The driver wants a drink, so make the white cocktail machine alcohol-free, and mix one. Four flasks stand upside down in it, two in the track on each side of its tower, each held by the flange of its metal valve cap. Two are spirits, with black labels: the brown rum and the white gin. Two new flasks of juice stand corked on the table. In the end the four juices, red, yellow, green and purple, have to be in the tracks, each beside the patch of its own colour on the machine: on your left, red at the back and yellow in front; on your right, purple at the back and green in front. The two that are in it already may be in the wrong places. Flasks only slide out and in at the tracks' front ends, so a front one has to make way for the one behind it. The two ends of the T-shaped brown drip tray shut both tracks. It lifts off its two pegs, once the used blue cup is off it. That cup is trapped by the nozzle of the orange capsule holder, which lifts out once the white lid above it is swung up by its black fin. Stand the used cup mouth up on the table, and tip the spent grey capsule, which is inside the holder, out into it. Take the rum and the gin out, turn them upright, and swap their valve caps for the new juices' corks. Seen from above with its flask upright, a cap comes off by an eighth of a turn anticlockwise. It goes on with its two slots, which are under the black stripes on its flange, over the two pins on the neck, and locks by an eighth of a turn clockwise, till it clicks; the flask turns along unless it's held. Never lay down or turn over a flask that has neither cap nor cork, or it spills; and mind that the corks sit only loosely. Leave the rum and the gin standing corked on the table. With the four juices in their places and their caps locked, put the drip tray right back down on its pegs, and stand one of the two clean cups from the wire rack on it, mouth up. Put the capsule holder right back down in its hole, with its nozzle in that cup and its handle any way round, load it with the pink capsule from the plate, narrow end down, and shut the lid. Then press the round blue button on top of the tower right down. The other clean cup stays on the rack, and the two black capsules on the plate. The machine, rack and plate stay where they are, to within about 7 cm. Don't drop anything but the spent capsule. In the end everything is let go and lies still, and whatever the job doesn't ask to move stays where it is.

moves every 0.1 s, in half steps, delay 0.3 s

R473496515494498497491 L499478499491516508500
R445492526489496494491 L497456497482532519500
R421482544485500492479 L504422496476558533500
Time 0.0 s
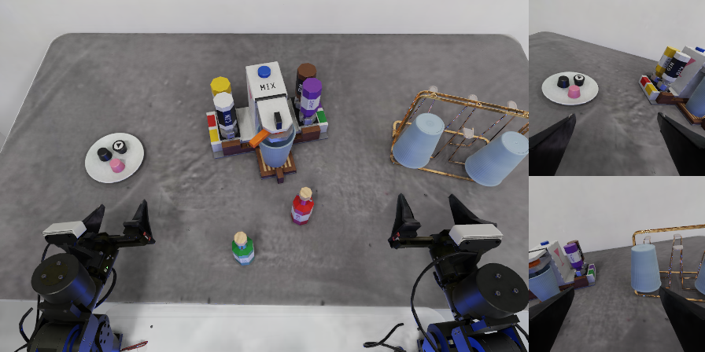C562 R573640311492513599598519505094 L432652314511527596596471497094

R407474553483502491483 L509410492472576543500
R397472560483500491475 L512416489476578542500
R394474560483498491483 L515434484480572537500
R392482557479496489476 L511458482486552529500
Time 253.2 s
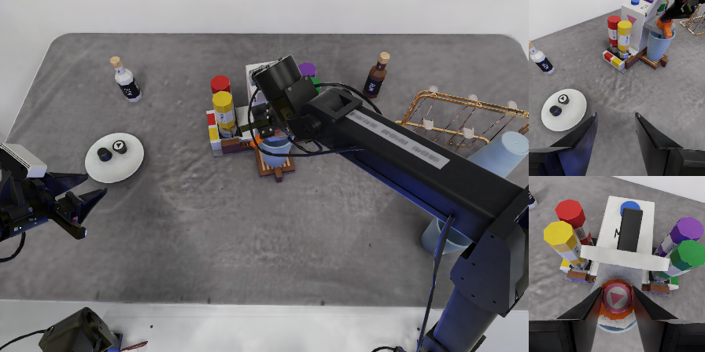C562 R506639356480576562594498533031 L431627313545562564581500442043

hold
R500500500500500500514
R500500500500500500512
R500500500500500500510
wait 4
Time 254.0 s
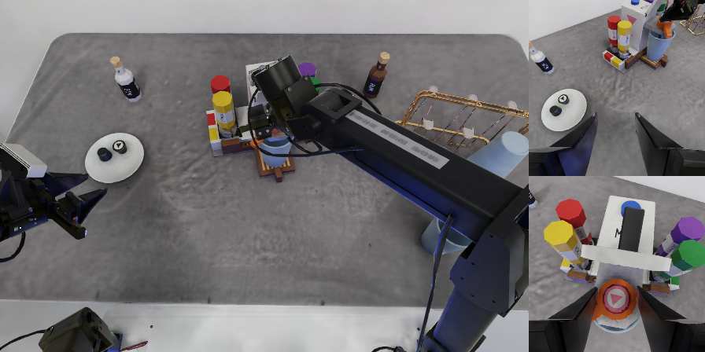C562 R506639356480576562594498533042 L431627313545562564581500442043

hold
R506488483
R511476468
R506452465500492500500
R500440470499488501500
R500428489499496501492
R504420502501506501492
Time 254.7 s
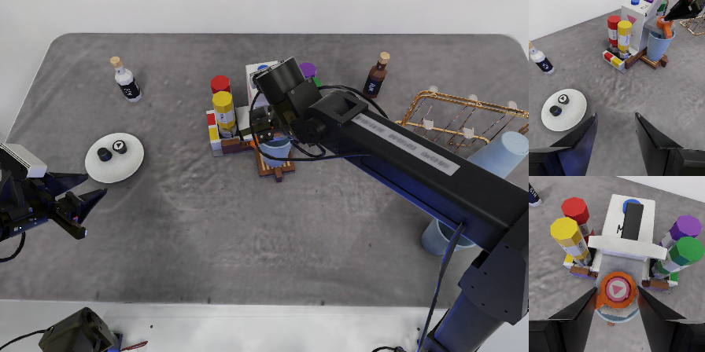C562 R507636353479576561594498534042 L431627313545562564581500442043

R505434526501522501500
R505452544501534501500
R506476541500532500500
R507484529501526499500
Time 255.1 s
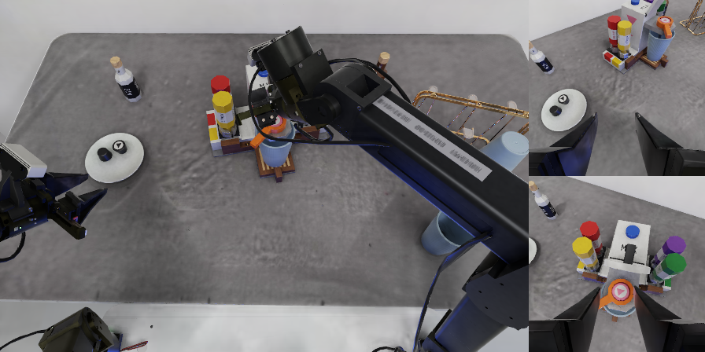C562 R506621353476574563594500535035 L431627313545562564581500442043

R507492513501514499500
R507498502500508500500
R506500500
R506500500
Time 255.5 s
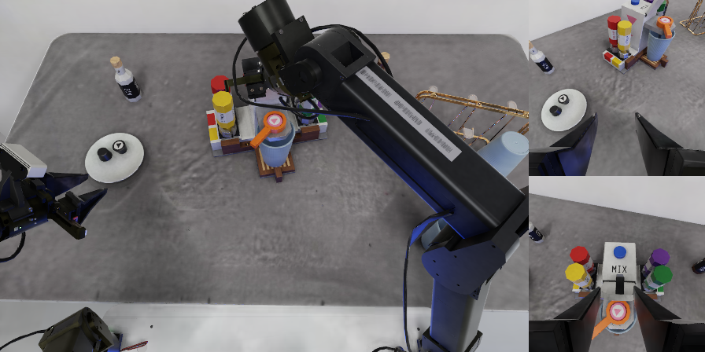C562 R505615360486573567598501520034 L431627313545562564581500442043

R506500500
R506500500
R506500500
hold
